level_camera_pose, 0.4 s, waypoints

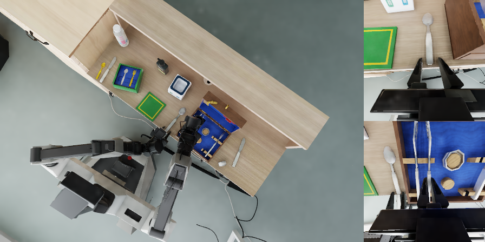R 64 1416 115, 21 95 23, 78 -2 -63, 7. L -80 1485 123, 52 55 65, 77 1 -64, 36. Camera 1499, 0 99 12, 100 0 0
R516854279521595523578498437007 L480871281552555565577501436036

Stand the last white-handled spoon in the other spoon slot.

R516856279521595524578498437000 L480872282552555565578501437000
